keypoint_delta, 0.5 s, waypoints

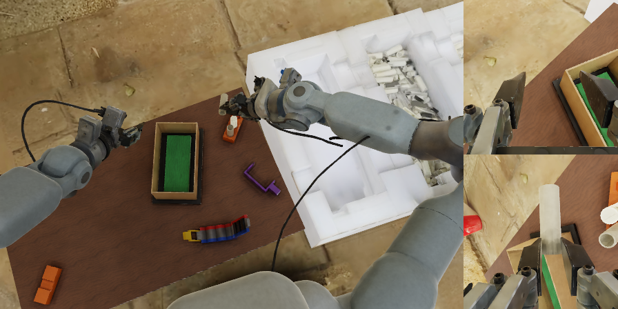R -19 1125 487, -62 74 26, 69 67 -27, 19. L -259 1095 442, 28 71 65, 92 -1 -40, 52. Camera 1447, 0 95 30, 100 0 0

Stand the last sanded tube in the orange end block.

R512508502507496515471472513 L500500500496500502504500498
